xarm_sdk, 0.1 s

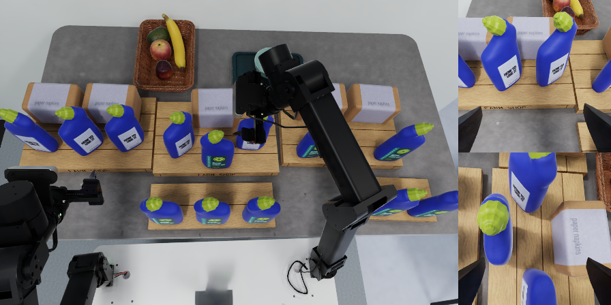R 352 -64 269, 14 53 -84, 99 -3 14, 87. L 197 300 293, 78 -1 -62, -1 -100 -1, 87. Camera -7 8 932, 37 -7 -93, -4 -100 6
right.set_servo_cartesian([352.3, -63.9, 269.1, 170.5, -32.0, 93.1])
right.set_gripper_position(846)
left.set_servo_cartesian([197.4, 300.3, 293.4, -179.5, -51.5, -1.2])
left.set_gripper_position(844)

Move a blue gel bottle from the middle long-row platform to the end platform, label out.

right.set_servo_cartesian([366.4, -126.4, 269.0, 173.2, -27.0, 86.5])
right.set_gripper_position(847)
left.set_servo_cartesian([197.3, 300.3, 293.6, -179.5, -51.5, -1.2])
left.set_gripper_position(849)
